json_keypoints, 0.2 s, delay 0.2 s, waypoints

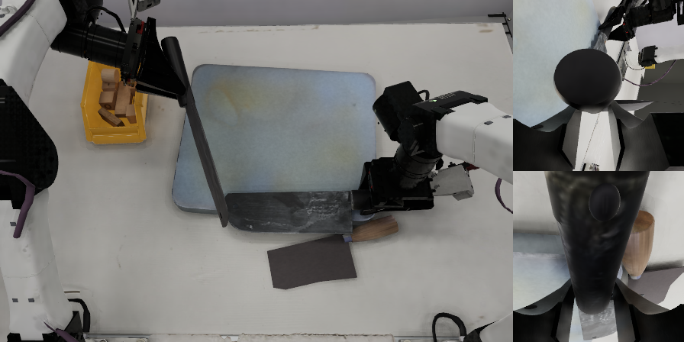R 272 -171 52, -6 1 -100, -100 -2 6, 39. L 414 159 200, -5 -93 -36, -38 -32 87, 31. Camera 1 8 736, 43 3 -90, 1 -100 -3
{"right": {"points": [279.0, -173.1, 172.0, 301.4, -170.9, 50.5, 242.9, -172.1, 53.9]}, "left": {"points": [419.0, 270.6, 243.6, 404.0, 150.8, 221.8, 423.2, 167.1, 177.9]}}

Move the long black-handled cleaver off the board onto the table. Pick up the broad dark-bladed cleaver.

{"right": {"points": [279.2, -172.4, 200.1, 281.3, -171.9, 79.8, 261.4, -172.5, 81.1]}, "left": {"points": [420.3, 329.2, 250.7, 427.2, 214.2, 215.7, 433.8, 221.7, 198.3]}}
